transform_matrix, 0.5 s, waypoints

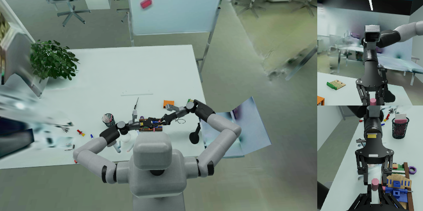R 391 -47 162, -19 85 -48, 98 13 -15, 13. L 391 -28 181, 13 -99 -2, -98 -13 16, 28. Camera -170 4 1345, 51 -3 -86, -6 -100 0
right matrix: 0.072 0.980 -0.186 0.391 0.504 0.125 0.855 -0.047 0.861 -0.155 -0.485 0.162; gripper: 0.013
left matrix: 0.156 -0.979 0.128 0.391 0.005 -0.129 -0.992 -0.028 0.988 0.156 -0.015 0.181; gripper: 0.028

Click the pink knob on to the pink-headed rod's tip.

right matrix: 0.072 0.980 -0.185 0.391 0.504 0.124 0.854 -0.047 0.860 -0.155 -0.486 0.162; gripper: 0.000
left matrix: 0.156 -0.980 0.126 0.392 0.005 -0.127 -0.992 -0.037 0.988 0.156 -0.015 0.181; gripper: 0.023
